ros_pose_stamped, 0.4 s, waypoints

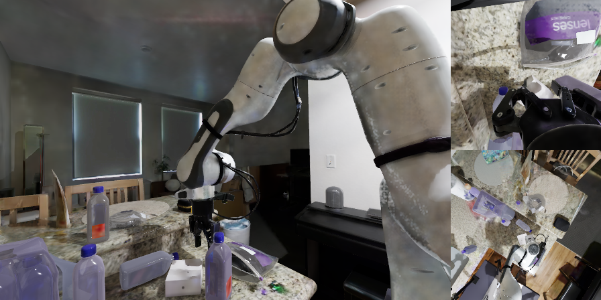R 521 16 84, -5 1 -100, -100 1 5, 66. Camera 30 398 406, 71 -71 1, -71 -71 -2
pose: {position: {x: 0.5205, y: 0.0162, z: 0.0837}, orientation: {x: 0.703, y: -0.711, z: -0.021, w: 0.012}}
gripper: {position: 0.0661}

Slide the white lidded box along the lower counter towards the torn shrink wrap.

pose: {position: {x: 0.5286, y: 0.0211, z: 0.0762}, orientation: {x: 0.733, y: -0.680, z: -0.011, w: 0.013}}
gripper: {position: 0.0659}
